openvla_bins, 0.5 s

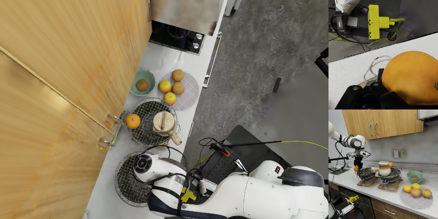R 0 358 1047, 22 52 83, -54 77 -34, 71. Camera 1510, 0 -27 -96

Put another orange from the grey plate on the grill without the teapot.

122 137 143 127 130 129 88
